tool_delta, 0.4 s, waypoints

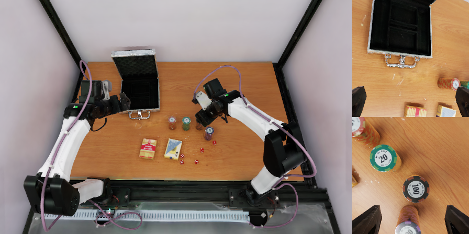R 108 838 497, -28 92 28, 71 1 70, 62. L -248 743 500, 25 75 62, 92 -37 8, 89. Camera 965, -2 86 51, 100 2 0

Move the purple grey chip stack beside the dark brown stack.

R442491481499499499501 L500500500
